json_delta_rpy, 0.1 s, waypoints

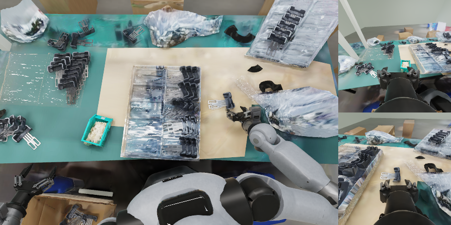R 353 -403 74, 64 -8 -76, -12 -99 1, 71. L 294 451 276, 75 -29 -60, -37 -93 -1, 90. Camera 107 11 1148, 28 -8 -96, -28 -96 0

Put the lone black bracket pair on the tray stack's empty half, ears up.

{"right": {"position": {"x": 16.1, "y": -3.4, "z": -40.5}, "rotation": {"roll": -0.1, "pitch": 0.4, "yaw": 0.2}}}
